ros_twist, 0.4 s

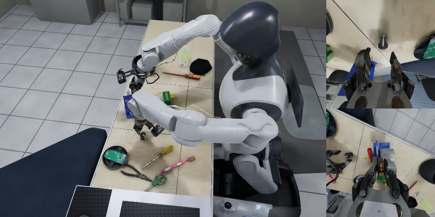R 581 -64 188, 38 11 -92, 38 -93 5, 15. L 504 109 73, 4 -10 -99, 54 84 -6, 51. Camera 291 835 1122, 9 -64 -76, -99 -15 1

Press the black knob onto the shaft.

right_twist: {linear: {x: 0.000, y: 0.000, z: 0.000}, angular: {x: 0.00, y: 0.00, z: 0.00}}
right_gripper: {position: 0.000}
left_twist: {linear: {x: -0.008, y: 0.011, z: -0.009}, angular: {x: 0.20, y: 0.07, z: -0.13}}
left_gripper: {position: 0.052}
